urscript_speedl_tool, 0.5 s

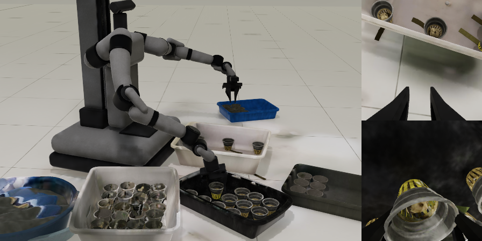R 146 828 1470, 23 97 -8, 97 -24 -2, 55. L 280 670 2146, 1 82 -58, -100 0 -2, 22. Camera 893, 0 34 94, 100 0 0

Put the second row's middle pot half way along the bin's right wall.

speedl(in_tool([-0.015, 0.034, -0.142, 0.00, 0.00, 0.00]), a=5) # right
rq_move(215) # right
speedl(in_tool([0.000, 0.000, 0.000, 0.00, 0.00, 0.00]), a=5) # left
rq_move(191) # left
